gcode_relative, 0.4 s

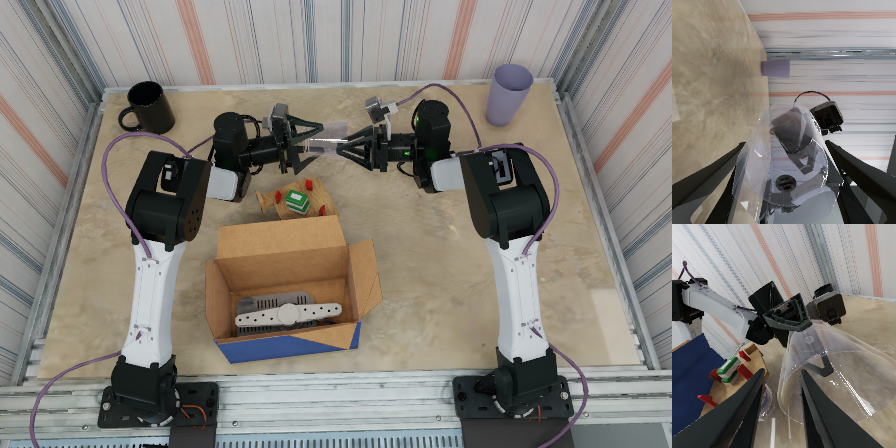R 466 -23 129, 5 100 -3, 86 -6 -50, 33. L 501 26 111, 22 -98 -1, 2 -1 100, 71. Camera -169 -2 936, 50 0 -87, -2 -100 -1

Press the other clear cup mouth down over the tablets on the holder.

T1 G91 G1 X-0.7 Y-14.4 Z0.1 A0.0 B0.0 C0.0 S34.1
T2 G91 G1 X0.0 Y0.0 Z0.0 A0.0 B0.0 C0.0 S50.4
